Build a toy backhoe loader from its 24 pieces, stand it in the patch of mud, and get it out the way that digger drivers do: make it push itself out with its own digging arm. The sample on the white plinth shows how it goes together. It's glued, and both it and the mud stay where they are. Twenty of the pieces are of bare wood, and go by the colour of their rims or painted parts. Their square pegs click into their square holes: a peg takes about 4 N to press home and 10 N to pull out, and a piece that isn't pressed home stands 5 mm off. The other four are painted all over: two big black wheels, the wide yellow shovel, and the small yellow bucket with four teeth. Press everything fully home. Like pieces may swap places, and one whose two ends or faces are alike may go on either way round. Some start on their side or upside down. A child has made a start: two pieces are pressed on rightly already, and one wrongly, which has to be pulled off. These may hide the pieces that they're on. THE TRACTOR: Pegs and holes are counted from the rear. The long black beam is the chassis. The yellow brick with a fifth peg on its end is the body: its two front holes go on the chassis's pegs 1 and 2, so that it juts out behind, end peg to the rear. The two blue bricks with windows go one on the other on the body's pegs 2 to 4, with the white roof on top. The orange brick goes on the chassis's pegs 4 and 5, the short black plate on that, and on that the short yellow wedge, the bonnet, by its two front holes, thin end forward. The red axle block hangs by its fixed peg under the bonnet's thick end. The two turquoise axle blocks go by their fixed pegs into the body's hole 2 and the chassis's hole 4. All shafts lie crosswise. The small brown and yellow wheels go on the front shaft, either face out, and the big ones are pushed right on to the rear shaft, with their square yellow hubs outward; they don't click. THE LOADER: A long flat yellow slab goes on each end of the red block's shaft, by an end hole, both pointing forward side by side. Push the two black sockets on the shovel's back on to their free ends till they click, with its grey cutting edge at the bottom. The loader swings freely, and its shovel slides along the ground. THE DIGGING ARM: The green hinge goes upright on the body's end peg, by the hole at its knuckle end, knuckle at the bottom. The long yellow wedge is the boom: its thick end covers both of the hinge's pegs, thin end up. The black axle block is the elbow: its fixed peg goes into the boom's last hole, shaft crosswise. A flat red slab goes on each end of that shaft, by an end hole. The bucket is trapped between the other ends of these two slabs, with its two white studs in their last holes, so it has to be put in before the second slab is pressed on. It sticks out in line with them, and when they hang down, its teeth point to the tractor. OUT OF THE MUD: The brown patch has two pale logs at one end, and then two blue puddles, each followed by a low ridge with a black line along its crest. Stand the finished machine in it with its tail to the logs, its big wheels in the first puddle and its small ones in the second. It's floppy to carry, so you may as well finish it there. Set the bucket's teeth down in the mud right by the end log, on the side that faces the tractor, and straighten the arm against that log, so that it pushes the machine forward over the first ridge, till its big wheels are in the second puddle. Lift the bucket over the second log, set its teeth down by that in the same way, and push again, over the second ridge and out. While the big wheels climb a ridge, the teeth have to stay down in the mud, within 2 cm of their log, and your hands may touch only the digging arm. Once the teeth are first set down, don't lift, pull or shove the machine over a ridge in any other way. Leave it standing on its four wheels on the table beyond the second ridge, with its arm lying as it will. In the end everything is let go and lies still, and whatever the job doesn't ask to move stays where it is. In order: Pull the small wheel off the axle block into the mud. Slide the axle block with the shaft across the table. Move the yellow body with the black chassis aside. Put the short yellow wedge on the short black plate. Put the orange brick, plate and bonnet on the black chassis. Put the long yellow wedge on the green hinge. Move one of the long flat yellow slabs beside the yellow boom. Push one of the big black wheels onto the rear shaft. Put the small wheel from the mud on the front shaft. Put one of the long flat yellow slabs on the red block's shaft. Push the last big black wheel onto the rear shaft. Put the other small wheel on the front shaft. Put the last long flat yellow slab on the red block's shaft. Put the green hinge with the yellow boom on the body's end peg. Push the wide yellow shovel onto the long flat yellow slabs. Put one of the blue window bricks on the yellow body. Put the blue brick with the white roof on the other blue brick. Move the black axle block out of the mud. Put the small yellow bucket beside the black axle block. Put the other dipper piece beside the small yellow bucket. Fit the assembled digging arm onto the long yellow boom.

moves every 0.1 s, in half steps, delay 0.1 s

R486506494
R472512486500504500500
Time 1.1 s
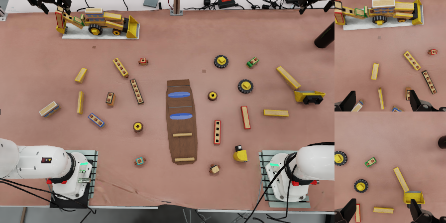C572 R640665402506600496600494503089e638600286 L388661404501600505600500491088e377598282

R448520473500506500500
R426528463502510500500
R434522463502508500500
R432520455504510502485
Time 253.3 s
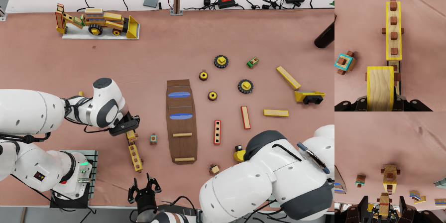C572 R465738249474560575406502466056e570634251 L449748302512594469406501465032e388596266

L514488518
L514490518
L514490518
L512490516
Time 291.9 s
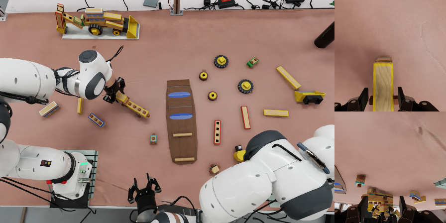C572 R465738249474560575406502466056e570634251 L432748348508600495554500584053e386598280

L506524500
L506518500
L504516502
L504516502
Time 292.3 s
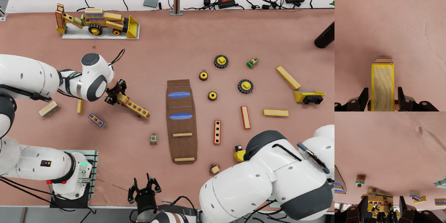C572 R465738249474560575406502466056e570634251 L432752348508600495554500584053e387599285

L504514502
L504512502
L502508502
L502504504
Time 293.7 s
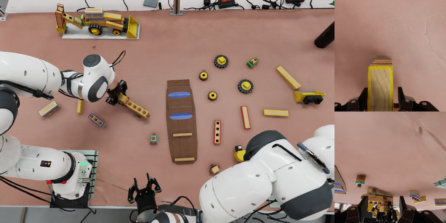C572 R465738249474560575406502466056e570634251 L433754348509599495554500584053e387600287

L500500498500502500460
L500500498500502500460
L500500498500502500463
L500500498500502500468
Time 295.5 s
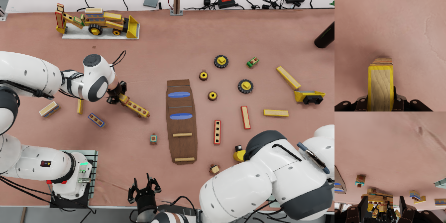C572 R465738249474560575406502466056e570634251 L433754348508599494554500584032e387600287

L520444482504536500490
L524450476506546500490
L526456470506550500490
L524458468506552500490
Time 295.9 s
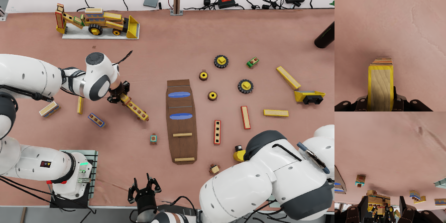C572 R465738249474560575406502466056e570634251 L437751347508600494569499573032e388599284

L520456468506554502490
L518450470506554502490
L516446470506554502490
L516444470508554502490
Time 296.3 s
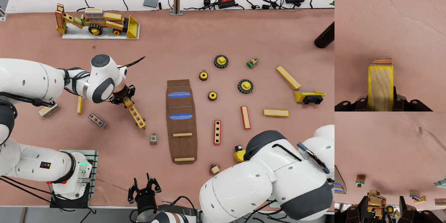C572 R465738249474560575406502466056e570634251 L442748342506600494586498551032e389599281

L516444470508556502490
L516446468508556502490
L514448466506554502490
L514450466506554502490
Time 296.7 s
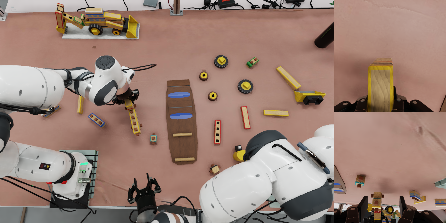C572 R465738249474560575406502466056e570634251 L446744339505600495596497528032e389598276

L514452466506554502490
L514454466506554502490
L514454466506554502490
L514456466504554502490
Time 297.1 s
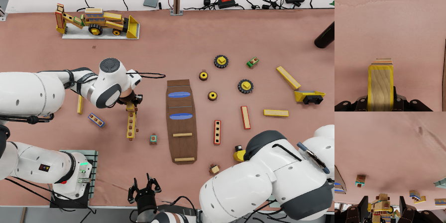C572 R465738249474560575406502466056e570634251 L450740334503600496600497497032e389597271

L514456466504554500490
L514458466504556500490
L514458464504554500490
L514458462504554500490
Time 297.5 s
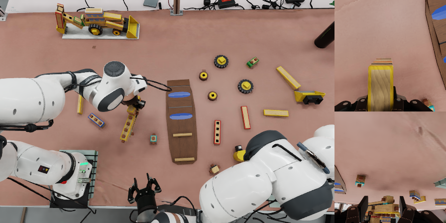C572 R465738249474560575406502466056e570634251 L454738329502600496595497469032e389596267

L514460460504554500490
L514460460504554500490
L514462460504554500490
L512464460504554500490
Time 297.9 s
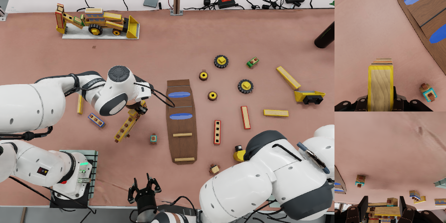C572 R465738249474560575406502466056e570634251 L457736325501600497584498446032e389596265

L512466460504554500490
L510468460504554500490
L508470458504554500490
L508472458502554500490
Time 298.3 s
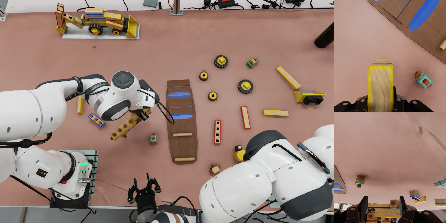C572 R465738249474560575406502466056e570634251 L461734319500600498566498425032e388596262

L506474458502554500490
L504476458504554500490
L504480456504554500490
L502482456504554500490
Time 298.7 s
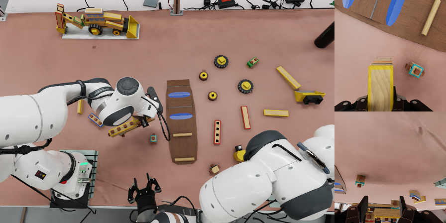C572 R465738249474560575406502466056e570634251 L464734314500600498542498409032e388596261

L500488458504552500490
L496490464504548500490
L492490476504534500490
L492494482504526498490
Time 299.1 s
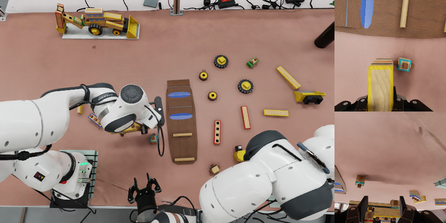C572 R465738249474560575406502466056e570634251 L467735307499600498514498401032e388596260

L492496488504524498490
L494496492506518498490
L494500494504514498490
L494504496504510498490
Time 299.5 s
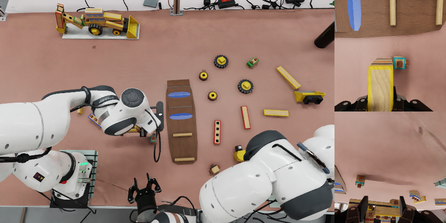C572 R465738249474560575406502466056e570634251 L467736304499600498504498400032e388596259

L494506498504510498490
L494508500504508498490
L496510500504506498490
L496508502
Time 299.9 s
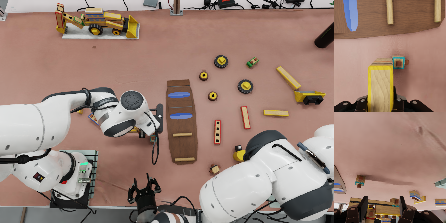C572 R465738249474560575406502466056e570634251 L467737304499600499500499400032e388596259

L498506502
hold
hold
hold
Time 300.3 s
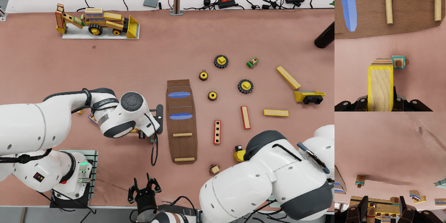C572 R465738249474560575406502466056e570634251 L467738304499600499499499400032e389596260

hold
hold
L496498502
L496498504
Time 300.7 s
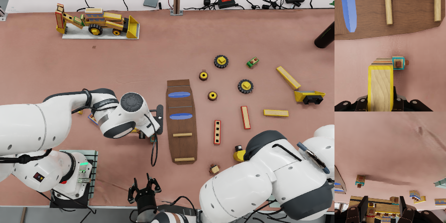C572 R465738249474560575406502466056e570634251 L467738304500600500499500400032e389596260

L496498504
L496496504
L498496502
L498496500
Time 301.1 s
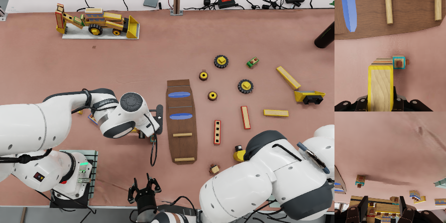C572 R465738249474560575406502466056e570634251 L467738304500600500499500400032e389596260

L500496500
L500496500
L504498494
L508502490
L516508478
L524514468
L522514472
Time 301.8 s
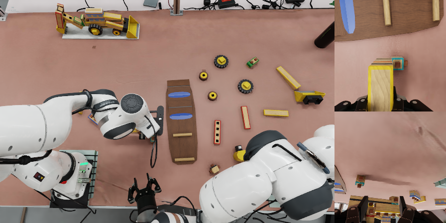C572 R465738249474560575406502466056e570634251 L468738303500600500497500400032e389596259

L524518472
L524522472
L524524472498494500490
L524524474496494500490
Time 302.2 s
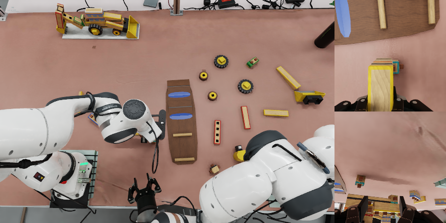C572 R465738249474560575406502466056e570634251 L470739299500600502497502400032e390596259

L524526476496494502490
L522526478496496502490
L524524480
L524524482496496500490
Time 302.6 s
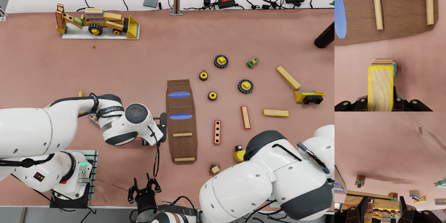C572 R465738249474560575406502466056e570634251 L471741297500600502497502400032e391596261

L522522486496494500490
L520520488496494500490
L518520488496494500490
L518516490496496500490
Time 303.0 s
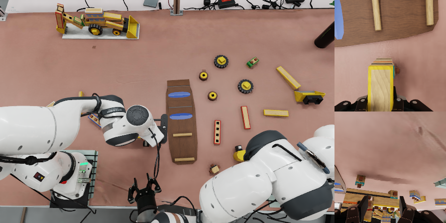C572 R465738249474560575406502466056e570634251 L471743296500600502497502400032e392597262

L518514490496496500490
L516512490496496500490
L516510492496496500490
L516510492496496500490
L516510492496496500490
L516510492496496500490
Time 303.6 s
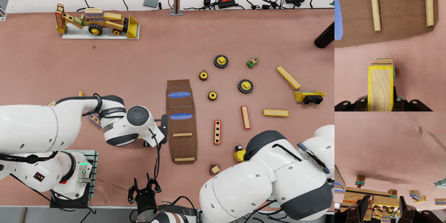C572 R465738249474560575406502466056e570634251 L472743296500600502497502400032e393597263

L512508492
L508506496
hold
hold
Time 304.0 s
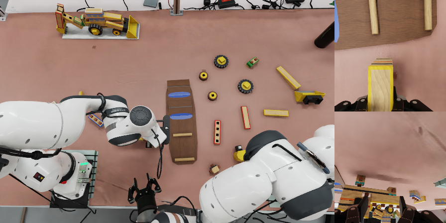C572 R465738249474560575406502466056e570634251 L474745295500600500499500400032e395597266

L496496504
L496498502
L496498500
L496498500
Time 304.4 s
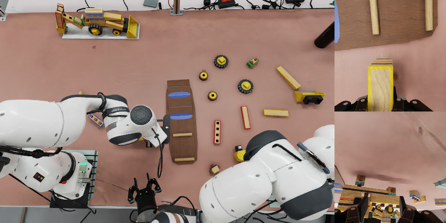C572 R465738249474560575406502466056e570634251 L474745295500600500499500400032e395597267

L494496500
L494496500
L492496500
L492496500
L492496500
L492498502
L492498502
L492500502
L492500500
L492502500
L492504500
L492504500
L492506500
L492506500
L492508500
L492508500
L492510500
L492510500
L492510500
L492510500
L492510500
L492510500
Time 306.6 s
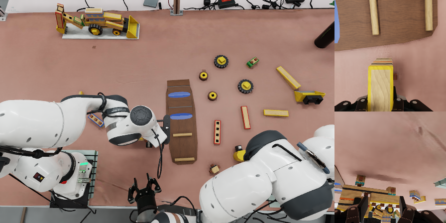C572 R465738249474560575406502466056e570634251 L474745295500600500498500400032e395597267

L492510500
L492510500
L492510500
L492510500
L492508500
L492504500
L490502500
L492498500
L492494500
L490492500
L488492498
L484492498
L484492498
L486492498
L486492498
L490492498
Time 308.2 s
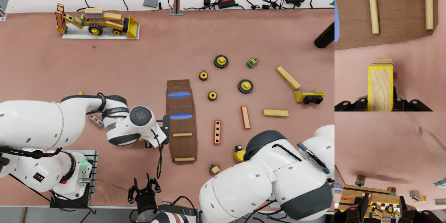C572 R465738249474560575406502466056e570634251 L473745295500600500499500400032e395597266

L494492500
L498494502
hold
L500500500
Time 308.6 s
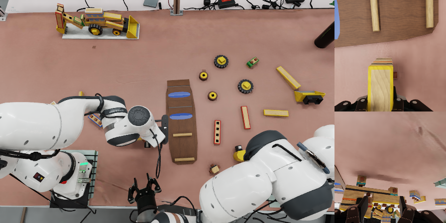C572 R465738249474560575406502466056e570634251 L472745295500600500499500400032e394597265

L502502498
L502504498
L504504498
L504506498
L504506498
L504508498
L504510498
L504512498
L504512498
L504512498
L504512498
L504512498
L504510498
L502510498
L502510498
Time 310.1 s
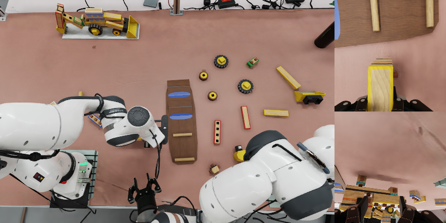C572 R465738249474560575406502466056e570634251 L472745295500600501499501400032e394597265

L502510498
L502510498
L504506498
L504500498
L502484504
L500466510
L492462522
L484458532
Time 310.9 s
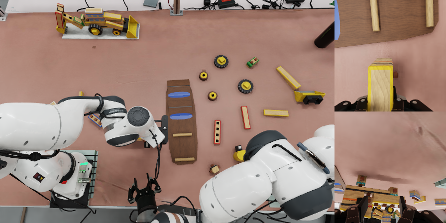C572 R465738249474560575406502466056e570634251 L472745296500600501498501400032e394597265

L480456536
L484460528
L484462524
L486466518
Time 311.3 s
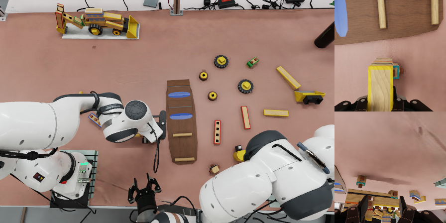C572 R465738249474560575406502466056e570634251 L470743300500600500499500400032e392597264

L484468518
L482468518
L484470516
L484470516
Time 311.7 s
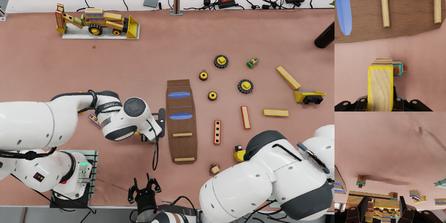C572 R465738249474560575406502466056e570634251 L469742302500600500499500400032e391596263

L482470516
L484470512
L488472508
L490472504
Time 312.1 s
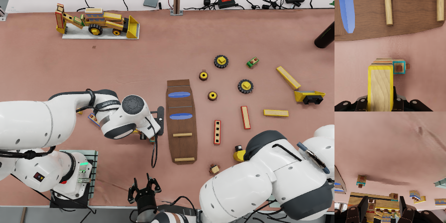C572 R465738249474560575406502466056e570634251 L468741304500600500499500400032e391596263

L492472502
L492474502
L492474502
L494476504
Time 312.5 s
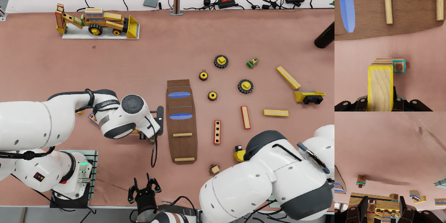C572 R465738249474560575406502466056e570634251 L467740304500600500499500400032e390596262

L496480504
L498490502
hold
L500506498
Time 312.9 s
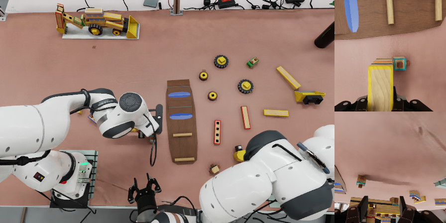C572 R465738249474560575406502466056e570634251 L466737304500600501499501400032e388596258

L502508496
L504506498
L506504498
L506504500
